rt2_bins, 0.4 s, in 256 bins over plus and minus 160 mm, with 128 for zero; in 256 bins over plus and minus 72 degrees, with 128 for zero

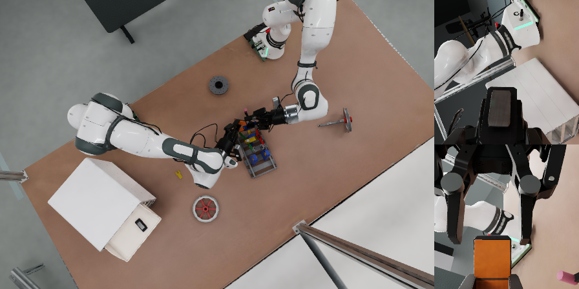R 337 -11 323, -45 86 -25, 50 1 -86, 27. L 361 28 340, -43 -87 -24, 49 0 -87, 50. Camera 547 -258 1466, -16 9 -98, 56 83 -1

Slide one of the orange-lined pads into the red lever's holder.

0 128 128 128 128 128 128 255 128 127 128 128 128 128 110
